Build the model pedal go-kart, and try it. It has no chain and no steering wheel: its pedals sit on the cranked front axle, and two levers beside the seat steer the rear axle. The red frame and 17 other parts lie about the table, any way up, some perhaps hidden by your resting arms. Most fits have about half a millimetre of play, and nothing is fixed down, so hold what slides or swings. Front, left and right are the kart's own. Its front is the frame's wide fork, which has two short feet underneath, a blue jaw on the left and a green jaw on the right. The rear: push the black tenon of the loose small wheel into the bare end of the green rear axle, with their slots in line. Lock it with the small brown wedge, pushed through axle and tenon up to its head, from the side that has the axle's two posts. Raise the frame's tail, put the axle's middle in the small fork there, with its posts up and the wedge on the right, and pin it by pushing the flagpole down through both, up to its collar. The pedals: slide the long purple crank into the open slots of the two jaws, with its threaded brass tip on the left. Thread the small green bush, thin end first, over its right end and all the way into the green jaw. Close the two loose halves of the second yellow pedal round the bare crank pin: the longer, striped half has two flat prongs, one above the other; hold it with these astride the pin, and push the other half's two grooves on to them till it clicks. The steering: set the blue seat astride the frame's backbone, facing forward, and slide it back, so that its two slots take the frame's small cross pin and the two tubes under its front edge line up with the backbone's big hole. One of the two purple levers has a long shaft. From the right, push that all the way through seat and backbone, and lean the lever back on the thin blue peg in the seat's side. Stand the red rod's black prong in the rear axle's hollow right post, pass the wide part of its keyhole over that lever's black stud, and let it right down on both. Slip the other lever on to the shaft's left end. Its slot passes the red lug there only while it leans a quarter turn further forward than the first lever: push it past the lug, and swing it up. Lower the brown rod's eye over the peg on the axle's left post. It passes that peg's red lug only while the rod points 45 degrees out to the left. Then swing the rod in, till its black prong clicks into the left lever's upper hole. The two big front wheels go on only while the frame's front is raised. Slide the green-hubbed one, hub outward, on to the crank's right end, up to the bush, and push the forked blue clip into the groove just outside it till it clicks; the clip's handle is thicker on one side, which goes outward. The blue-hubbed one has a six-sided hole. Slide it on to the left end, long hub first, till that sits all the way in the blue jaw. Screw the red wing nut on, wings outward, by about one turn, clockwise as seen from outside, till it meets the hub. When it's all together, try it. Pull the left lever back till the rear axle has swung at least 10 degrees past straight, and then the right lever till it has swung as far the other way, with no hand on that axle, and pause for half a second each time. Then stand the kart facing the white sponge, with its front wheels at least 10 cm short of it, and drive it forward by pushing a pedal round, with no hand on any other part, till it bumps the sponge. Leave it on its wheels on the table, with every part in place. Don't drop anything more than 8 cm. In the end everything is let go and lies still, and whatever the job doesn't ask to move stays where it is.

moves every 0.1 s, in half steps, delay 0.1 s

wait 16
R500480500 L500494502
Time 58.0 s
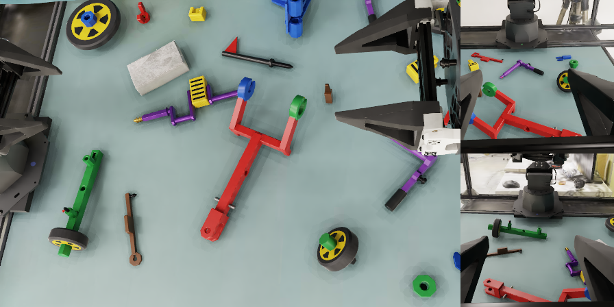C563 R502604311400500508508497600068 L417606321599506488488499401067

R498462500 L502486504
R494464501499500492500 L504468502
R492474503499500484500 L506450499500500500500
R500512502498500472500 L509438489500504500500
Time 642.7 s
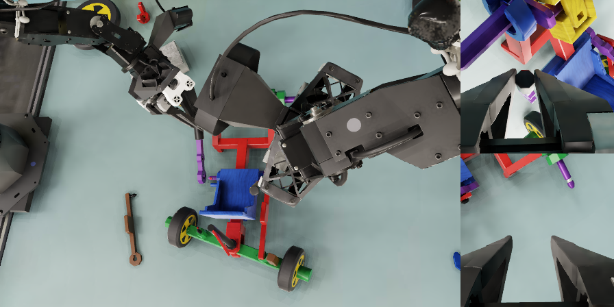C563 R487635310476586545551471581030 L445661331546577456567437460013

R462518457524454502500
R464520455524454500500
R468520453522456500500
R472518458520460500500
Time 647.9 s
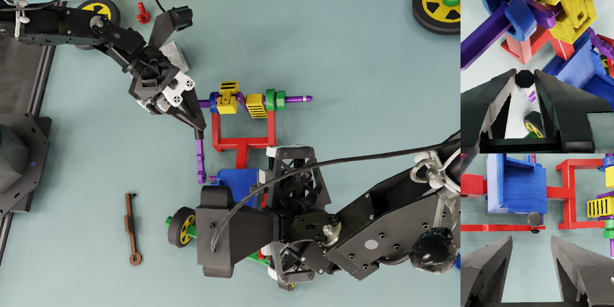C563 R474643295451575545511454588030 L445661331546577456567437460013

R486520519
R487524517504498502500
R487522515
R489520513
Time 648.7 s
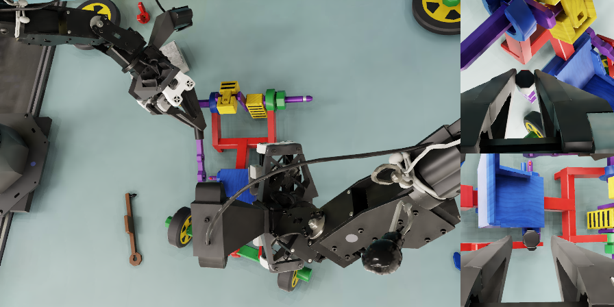C563 R470649299450573546510452587030 L445661331546577456567437460013

R497510508
R498506504
R499506506
R499506506
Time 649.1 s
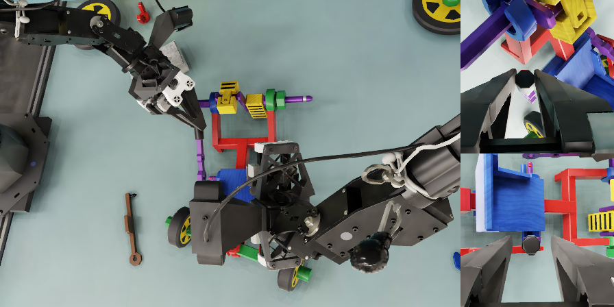C563 R470651300450573546510452587030 L445661331546577456567437460013

R499508506
R498506504
R500504504
hold
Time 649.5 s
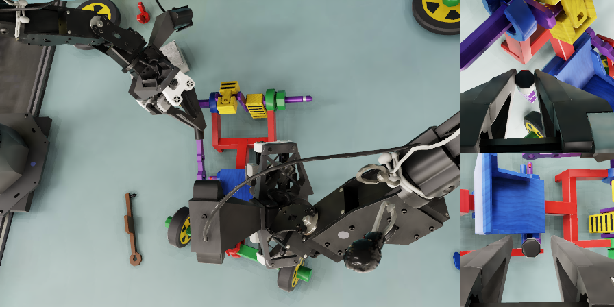C563 R469652301450573546510452587030 L445661331546577456567437460013

hold
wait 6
R500500500498500500476
R498498500498500500476
R500500500500500500488
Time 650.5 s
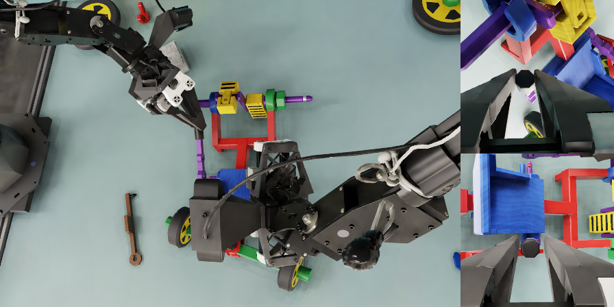C563 R469652301450573546510452587016 L445661331546577456567437460013

R500498498500500500494
R500498498500500500494
R500498498500500500494
R500498498
R496496498500500498490
R496498498
R494496499
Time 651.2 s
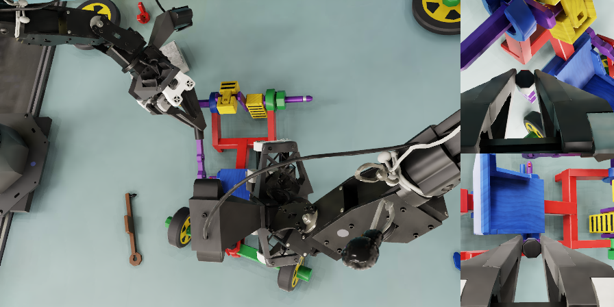C563 R469652301451574546509452587013 L445661331546577456567437460013

R492494497500502498490
R492494497
R492494497
R494496497
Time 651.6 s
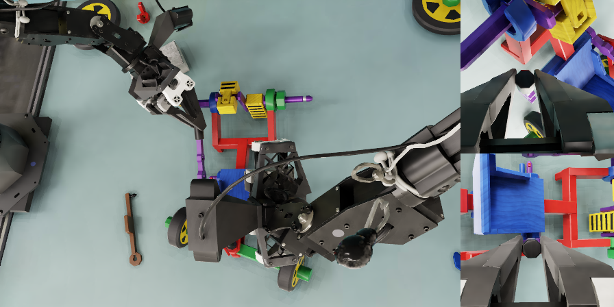C563 R469652301452574547510452587013 L445661331546577456567437460013

R494496499
R494496499
R494496499
R494496499
R494496499
R494496499
R494496499
R496494498
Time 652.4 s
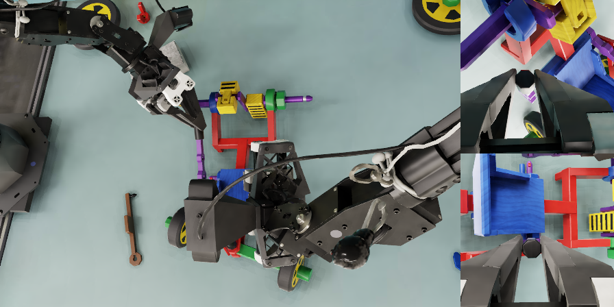C563 R469652301452575547510452587013 L445661331546577456567437460013

R496496498
R496496498
R496496498
R498496498
R498496498
R498496498
R498496498
R498496498
R498496498
R498496498
hold
R498498498 L504498498
L508498495500502502490
L509498491
L511498489
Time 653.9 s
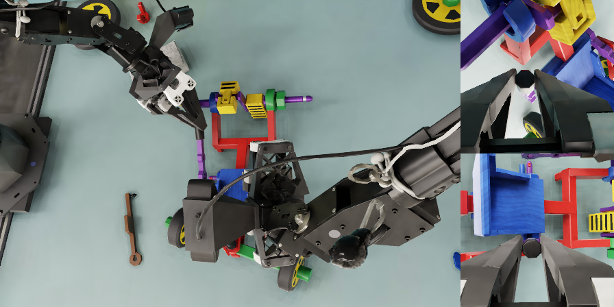C563 R469652301453575547510452587013 L446661331546577456567438460013

L507500493
L506500497
hold
L504498498
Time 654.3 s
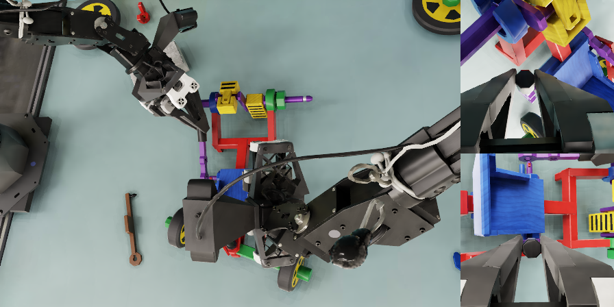C563 R468652301453575547510452587013 L447661330545577456567438460013

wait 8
L500500502
L502498504
L502500502
L502502502
L504502502
L506500499
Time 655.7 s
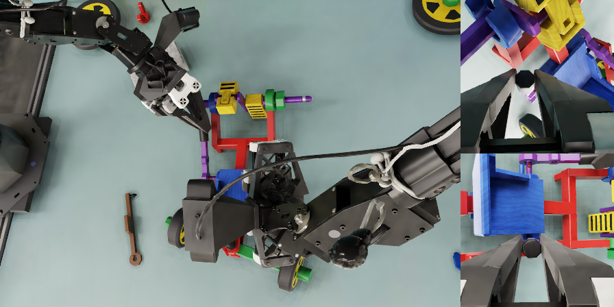C563 R468652301452574547510452587013 L448661330545578456567438459013

L506500499
L506500499
L506502499
L506500499
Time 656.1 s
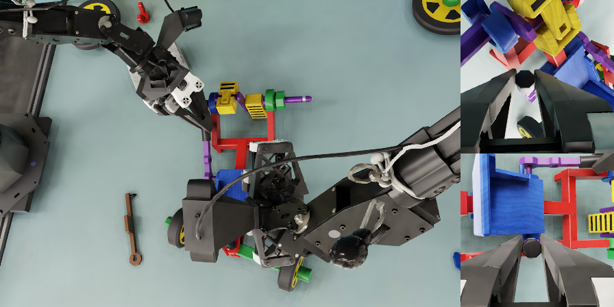C563 R468651301452574547510452587013 L449661330545577456567438460013

L506500499
L506500499
L508500499
L508500499
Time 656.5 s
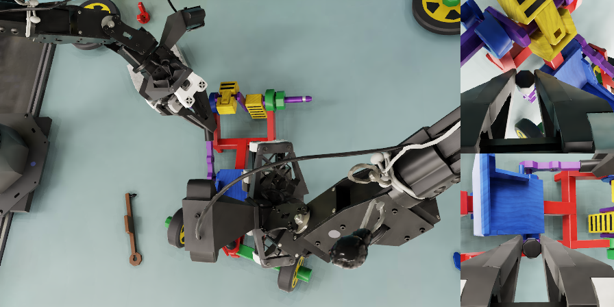C563 R468651301452574547510452587013 L450661330545578456567438460013

L506502497
L508500501
L508502499
L508500499
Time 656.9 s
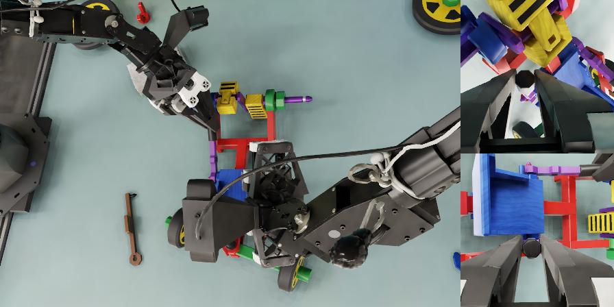C563 R468651301452574547510452587013 L451661330545577456567438460013

L504500500
hold
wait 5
L499492494510500499490
L499486490522500498490
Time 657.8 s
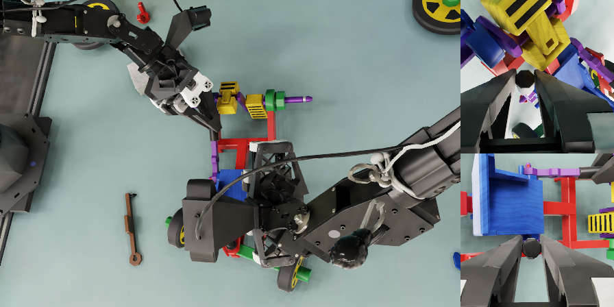C563 R468651301452574547510452587013 L452661330545578456568438459013

L499480488532500495490
L497478486532502495490
L495480484532502495490
L495478484532502495490
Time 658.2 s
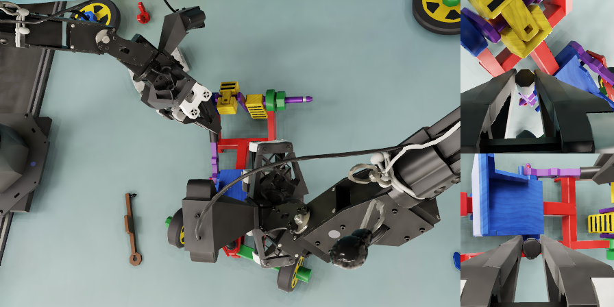C563 R468651301452574547510452587013 L452659328546584470567445450013

L494478482532502495490
L494482482532504495490
L494482482534504495490
L494480480534504495490
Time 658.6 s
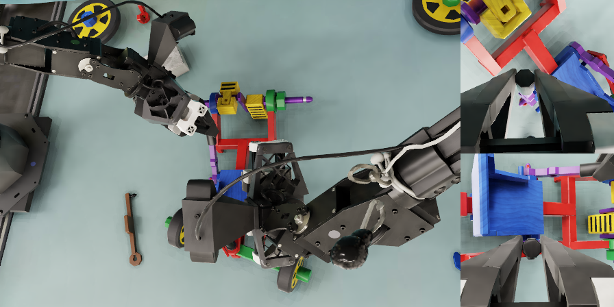C563 R468651301452574547510452587013 L452656326547587486567454442013

L494482480534506495490
L496482480534508495490
L496484480534508495490
L496486478536508495490
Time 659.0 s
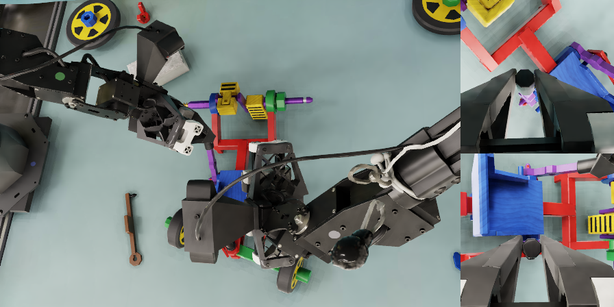C563 R468651301452574547510452587013 L451654323549587502567464435013

L498486478536506495490
L498486478536508497490
L500486478536508497490
L502488478536506497490
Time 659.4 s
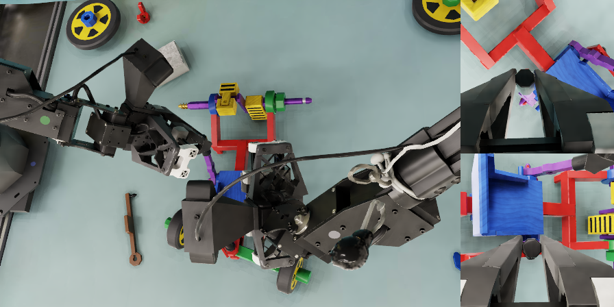C563 R468651300452574546510452587013 L451652320551584518566476429013

L502488478534504497490
L502490478534506497490
L500492478534506495490
L500492478534504495490
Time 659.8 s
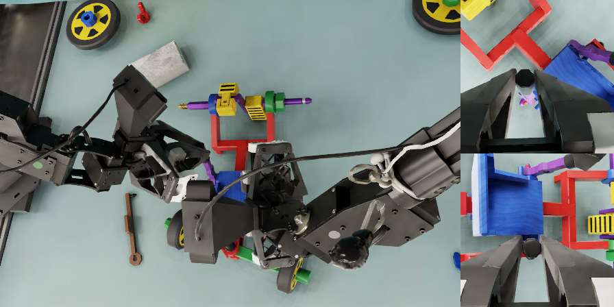C563 R468651300452574546510452587013 L450650316552579533565489425013

L500494480532504497490
L502496482530504497490
L503496484524502498490
L501498486522502498490
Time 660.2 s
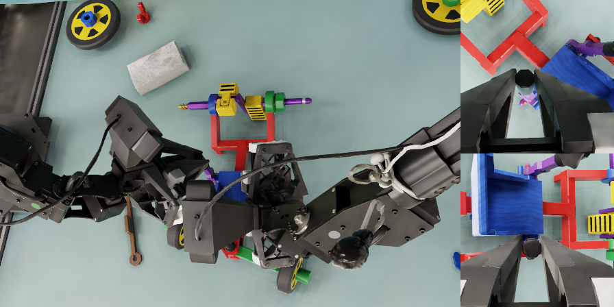C563 R468651300452574546510452587013 L450650313553571545564501423013

L501498486524502496490
L499498486522502496490
L499500490514502499490
L502498496508502499490
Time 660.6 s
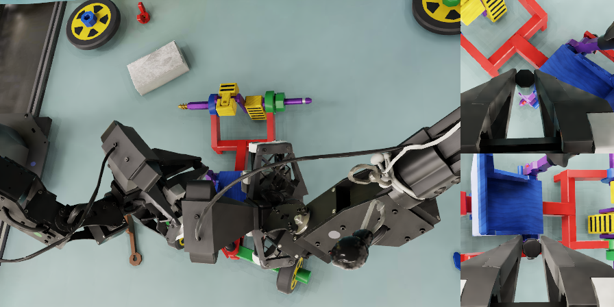C563 R468651300452574546510452587013 L450650310554565553564509424013

hold
hold
hold
hold
hold
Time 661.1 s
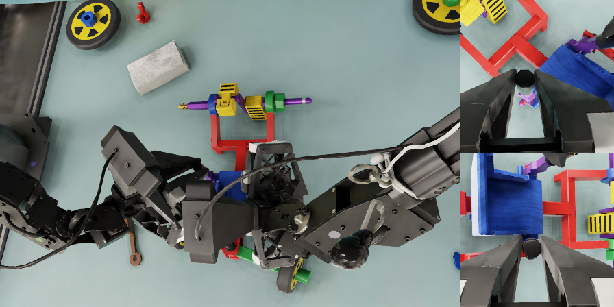C563 R468651300452574546510452587013 L450650310554564554564510424013

hold
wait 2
L498500498502500498490
L498500496506500496490
L497500494508500495490
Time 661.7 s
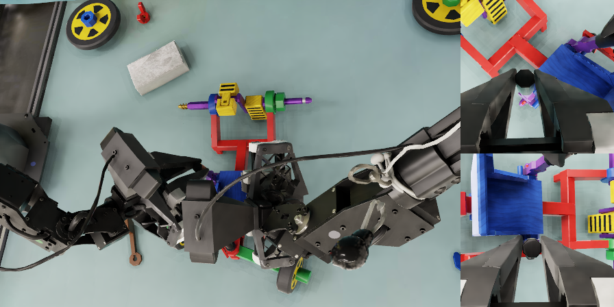C563 R468651300452574547510452587013 L450650310555563555564511424013

L497500494508500497490
L497500494506500496490
L497500494508500495490
L497500494
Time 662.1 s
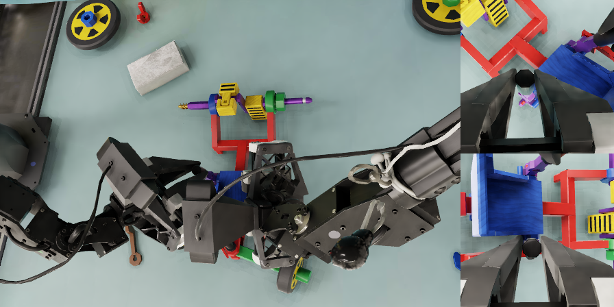C563 R468651300452574547510452587013 L450650309556559558565512425013

hold
hold
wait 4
R500498502500500498514 L500500498500500500514
R500498500500500498512 L500500500500500500512
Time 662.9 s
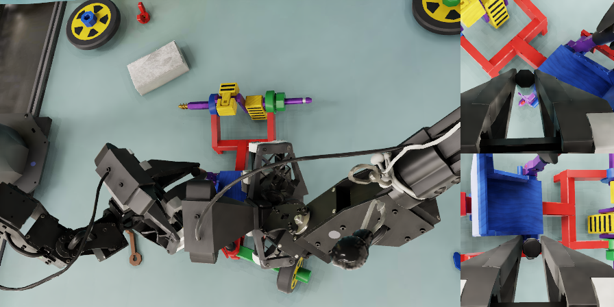C563 R468651300452574547510452587014 L450650308557558559565513425014

R502494496500500500509 L496496498500500500509
R503488492 L494494501
R505484488 L492490501
R507484483 L490488501
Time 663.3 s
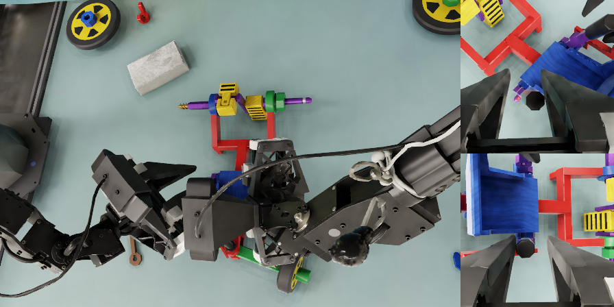C563 R469650301453574548510451587024 L449650306558557558563513424024

R512478475 L484480495
R513472469 L479474492
R515468469 L477470488
R515468469 L477472486
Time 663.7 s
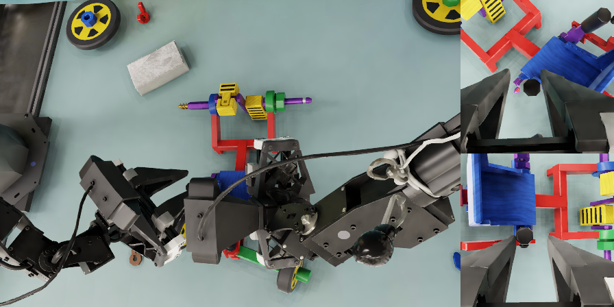C563 R471647300453574548511451586024 L446648304558557558563513424024

R510478475 L486480495
R502488480 L494486503
R499494486 L499490508
R497496486 L501492510
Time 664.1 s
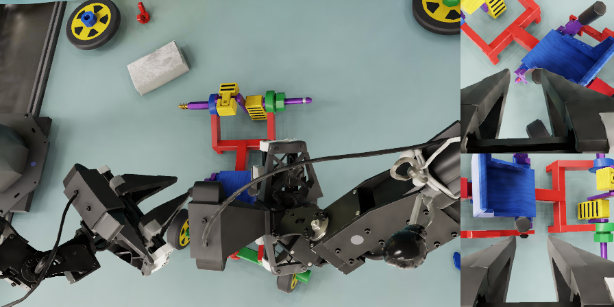C563 R473644298453574548511451586024 L444646301558557558563513424024

R497496486 L501492510
R497496486 L501492510
R497496486 L501492510
R497496486 L501492510
R499496488 L501492510
R497498492 L503494506
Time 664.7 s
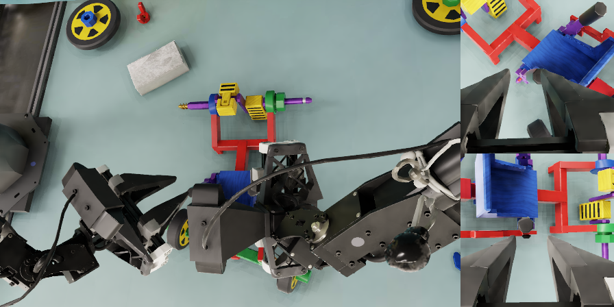C563 R473644297453574547510451587024 L444645301558557558563513424024

R498498496 L503496506
R498498496 L503498508
L503500508
L503500506
R500500496 L503500506
L503500506
L503500506
L501500506
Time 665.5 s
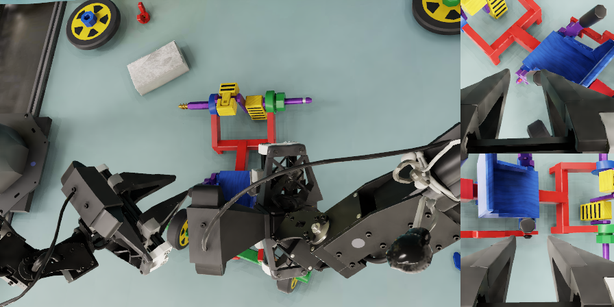C563 R473644296453574547510451587024 L444645301558557558564513424024

hold
hold
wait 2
R507484489 L489492491
R515468483498500500500 L480484480
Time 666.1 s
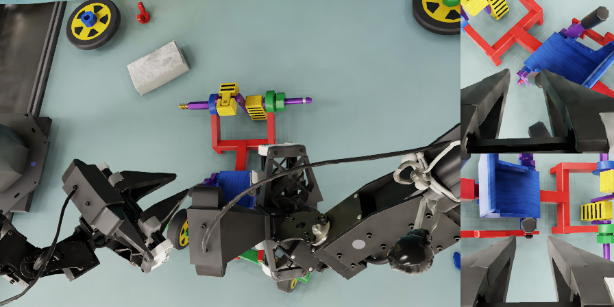C563 R473643296452575547510452587024 L444644302557558559564513425024

R510470475486500499500 L461494463502506498500
R500480474474502498500 L443510449501514494500
R497492484478502498500 L451516462502514496500
R489494493476504500500 L449526472502516496511
